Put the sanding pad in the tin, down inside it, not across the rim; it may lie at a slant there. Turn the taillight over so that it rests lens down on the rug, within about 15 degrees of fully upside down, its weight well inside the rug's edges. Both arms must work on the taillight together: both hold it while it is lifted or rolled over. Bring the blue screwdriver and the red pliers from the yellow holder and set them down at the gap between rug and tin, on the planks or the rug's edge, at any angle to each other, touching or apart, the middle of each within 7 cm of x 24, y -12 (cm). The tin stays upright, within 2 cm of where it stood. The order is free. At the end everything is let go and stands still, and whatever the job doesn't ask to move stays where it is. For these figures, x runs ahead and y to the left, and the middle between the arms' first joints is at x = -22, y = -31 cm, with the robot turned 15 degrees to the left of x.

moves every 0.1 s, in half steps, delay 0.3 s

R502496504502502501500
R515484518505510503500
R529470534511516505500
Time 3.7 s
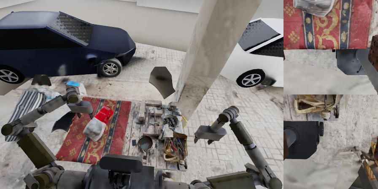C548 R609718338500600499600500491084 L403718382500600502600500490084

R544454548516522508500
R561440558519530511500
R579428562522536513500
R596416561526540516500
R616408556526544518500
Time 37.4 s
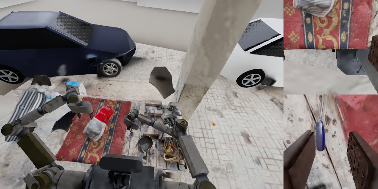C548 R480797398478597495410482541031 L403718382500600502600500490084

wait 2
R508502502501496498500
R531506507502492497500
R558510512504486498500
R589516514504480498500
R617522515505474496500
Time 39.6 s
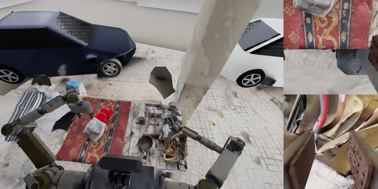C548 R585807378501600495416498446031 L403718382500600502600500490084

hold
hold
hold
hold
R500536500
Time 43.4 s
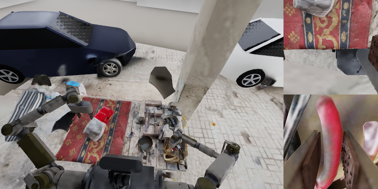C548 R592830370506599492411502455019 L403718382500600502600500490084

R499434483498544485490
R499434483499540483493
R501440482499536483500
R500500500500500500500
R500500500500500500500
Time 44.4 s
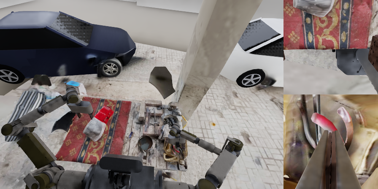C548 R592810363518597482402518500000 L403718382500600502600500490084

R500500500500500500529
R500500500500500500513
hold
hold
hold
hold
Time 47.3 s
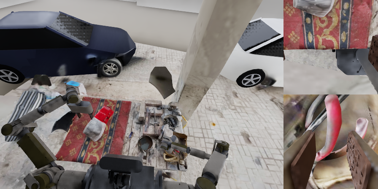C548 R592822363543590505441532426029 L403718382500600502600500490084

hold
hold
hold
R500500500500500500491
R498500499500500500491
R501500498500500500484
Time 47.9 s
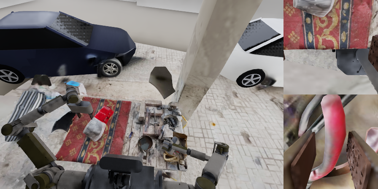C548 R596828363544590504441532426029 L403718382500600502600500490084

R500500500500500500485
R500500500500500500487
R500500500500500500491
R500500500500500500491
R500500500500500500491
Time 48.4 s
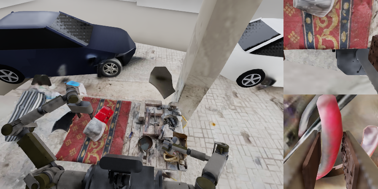C548 R596828363544590504441532426019 L403718382500600502600500490084

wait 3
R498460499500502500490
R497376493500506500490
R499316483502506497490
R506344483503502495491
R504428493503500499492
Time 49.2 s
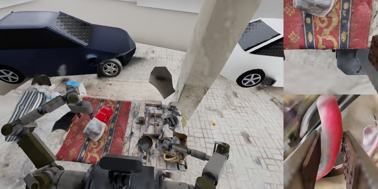C548 R595817361544590502440531427010 L403718382500600502600500490084

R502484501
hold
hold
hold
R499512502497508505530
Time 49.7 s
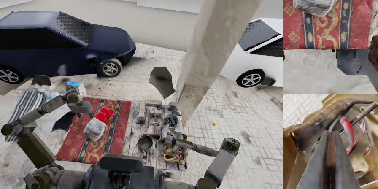C548 R596797359545589503440533428000 L403718382500600502600500490084

R498524503494514510530
R499526506494518513515
R500518504497514510500
R500518504496512507500
R497524505494516510500
R496526507494518513500
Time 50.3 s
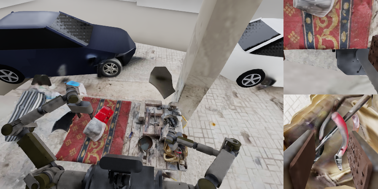C548 R595801359539592496431526433030 L403718382500600502600500490084

R499518506497512510500
R500518504495512509500
R498522503495516511500
R499522506495516511500
R500520504495514509500
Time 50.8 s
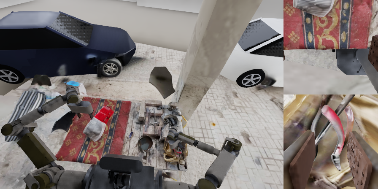C548 R594808361528595486419515443030 L403718382500600502600500490084

R498518503495512509500
R498516503498510508500
R500514504498510508500
R500514504496510507500
R499514502497508505500
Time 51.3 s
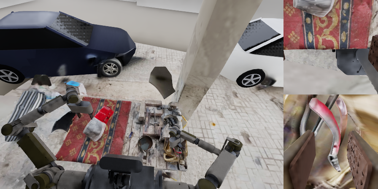C548 R593812362518596480413506452030 L403718382500600502600500490084

R499512502497508505500
R499508502498506503500
R499508502498506503500
R499508502498506503500
R499508502498504503500
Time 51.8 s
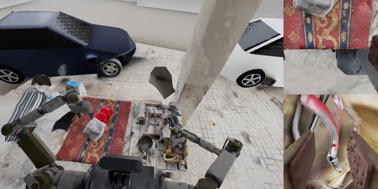C548 R593816363511597476409500459030 L403718382500600502600500490084

R499508502498504503500
R499506502498504503500
R499506502500504504500
R500506500
R500504500499502502500
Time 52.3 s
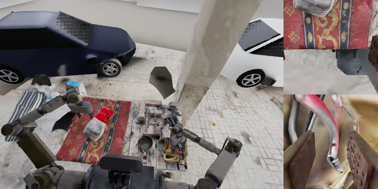C548 R593818363506596474407496464030 L403718382500600502600500490084

R499504502499504502500
R499504502499504502500
R500504500498502503500
R500506500498502503500
R499506502499504502500
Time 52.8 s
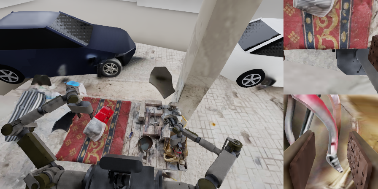C548 R593819364503596474406494467030 L403718382500600502600500490084

R499504502
R499504502499502502500
R498504499498504503500
R500504500
hold
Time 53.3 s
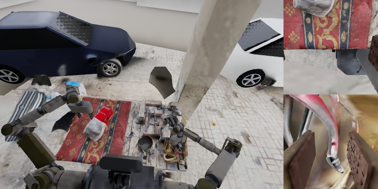C548 R593820364501596473405492469030 L403718382500600502600500490084

hold
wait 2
R498528492502498501500
R497578477505494503500
R498588468505494503500
R498546476
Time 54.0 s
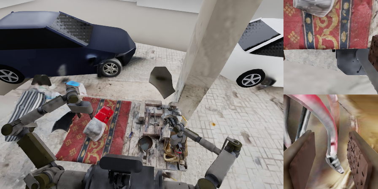C548 R592822364499596472405490470030 L403718382500600502600500490084

R500510493
hold
hold
hold
R500500500500500500491
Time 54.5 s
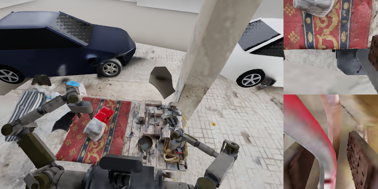C548 R592834359498597474406490468030 L403718382500600502600500490084

R500500500500500500491
R500500500500500500483
R500500500500500500484
R500500500500500500489
R500500500500500500489
R500500500500500500494
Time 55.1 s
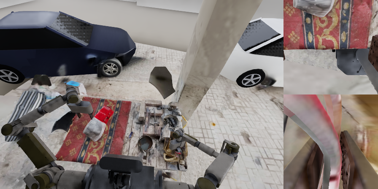C548 R592834359498597474406489467015 L403718382500600502600500490084

R500500500500500500494
R500500500500500500494
hold
hold
hold
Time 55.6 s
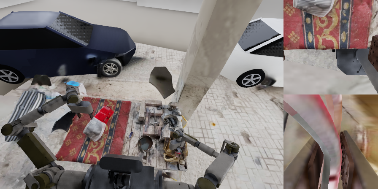C548 R592834359498597474406489467015 L403718382500600502600500490084

R499496502500506500490
R498492503500512500490
R498486503500518500490
R499482506500522500490
R500478507502520501490
R501474505502518501490
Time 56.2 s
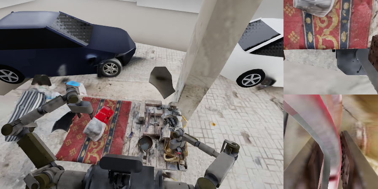C548 R592833360496597475404490475015 L403718382500600502600500490084

R502476504500514500490
R501476503500510500490
R502474501500510500490
R503472502500510500490
R503472502500508500490
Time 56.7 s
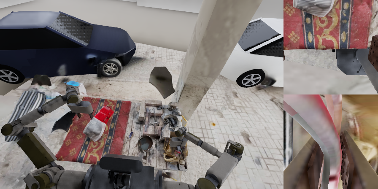C548 R591827361492597476401490489015 L403718382500600502600500490084

R502472501500506500490
R502472501
R502472501500504500490
R501470503
R502470501500504500490
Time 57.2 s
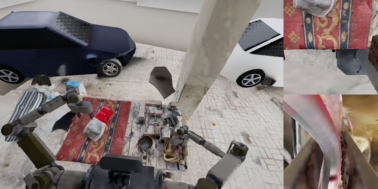C548 R592819362491597477401489497015 L403718382500600502600500490084

R502470501
R500472500500502500490
R499472502
R501470503501502498490
R502470501
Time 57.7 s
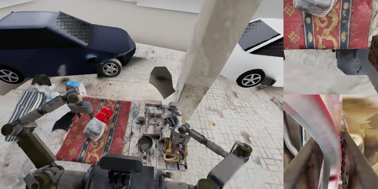C548 R592812362490597477401489500015 L403718382500600502600500490084

R500484500
R502484501
R500476500
R499470502
R501482503
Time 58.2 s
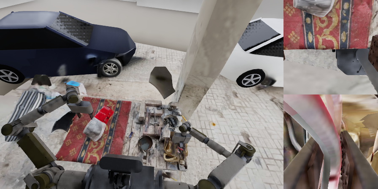C548 R592806362490597477400490501015 L403718382500600502600500490084

R502494501
hold
hold
hold
R487500502502502501490
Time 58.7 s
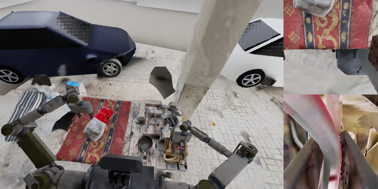C548 R592802362490597477400490501015 L403718382500600502600500490084

R476500502
R472498500
R472498500
R473500502
R473500502
R471498501
R472498500
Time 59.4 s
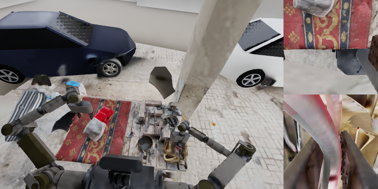C548 R586802362490597477401490502015 L403718382500600502600500490084

R473500502
R472500504502500501490
R470498503
R471498501502500501490
R471500501
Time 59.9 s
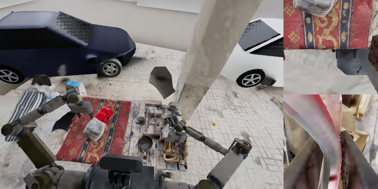C548 R579802362489597478401490502015 L403718382500600502600500490084

R471500501503498499490
R470498503
R475498503
R475500503502500501490
R473500502503500502490
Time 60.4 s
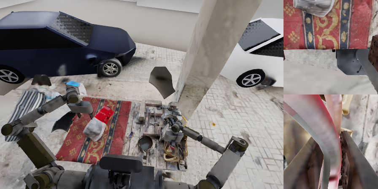C548 R571801363489597480401489501015 L403718382500600502600500490084

R472500504
R472500504504500500490
R470500503
R471500501
R470500503502500501490
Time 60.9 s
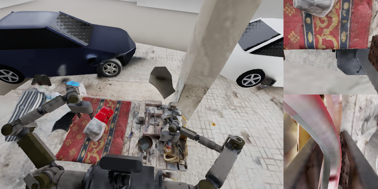C548 R564801365489598483401489501015 L403718382500600502600500490084

R475500503
R476500504504500500490
R474500505
R472500504504500500490
R469500505
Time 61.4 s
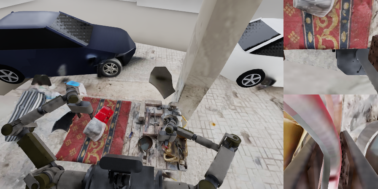C548 R558801365488598485401488501015 L403718382500600502600500490084

R470500503503500502490
R470500503
R474502505504500500490
R476500504
R476500504504500500490
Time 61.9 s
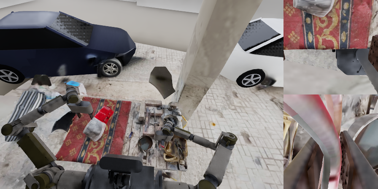C548 R550801366487598488401487501015 L403718382500600502600500490084

R471500506
R471502506504500500490
R471502506506500501490
R472502504506500501490
R471500506
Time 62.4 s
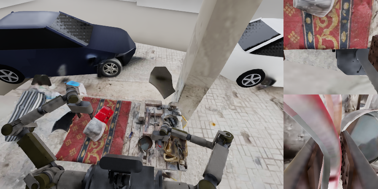C548 R543801368487599493401487501015 L403718382500600502600500490084

R471500506503500502490
R475500503505500503490
R476502504506500501490
R473502507
R471502506504500500490
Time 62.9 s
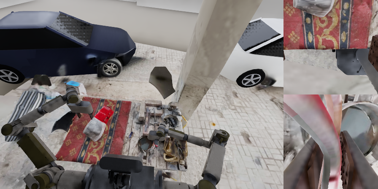C548 R537801370486599497401486501015 L403718382500600502600500490084

R471502506506500501490
R473502507506500501490
R473502507506500501490
R471502506506500501490
R475502506
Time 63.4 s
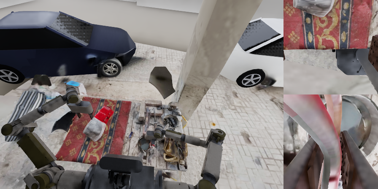C548 R529802372485599502401485500015 L403718382500600502600500490084

R475502506506500501490
R474502508508500502490
R473504507506500501490
R471504508506500501490
R470502507506500501490
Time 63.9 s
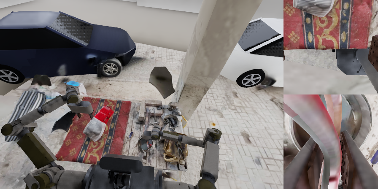C548 R523802374484598508401484500015 L403718382500600502600500490084

R471502508507500500490
R473504507507500500490
R476504504506500501490
R475504506505500503490
R474504508506500501490
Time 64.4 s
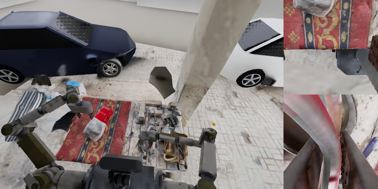C548 R515803376483597515401483499015 L403718382500600502600500490084

R473504509509500501490
R473506509508500502490
R471506508506500501490
R473506509506500501490
R471506508508500502490
